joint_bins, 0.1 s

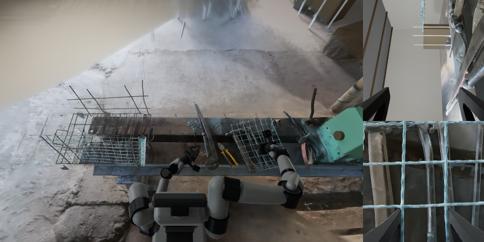R joints -46 91 -60 -88 73 17 -24, 412 -519 124, 59 11 -80, 19 -98 0, 44. L joints 33 7 -24 -131 -98 -37 -12, 383 -117 124, 61 -79 0, 0 0 -100, 69. Camera -123 4 1231, 54 -1 -84, 0 -100 1

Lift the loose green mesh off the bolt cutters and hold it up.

126 127 126 121 128 129 133 0 128 128 128 128 128 128 128 198
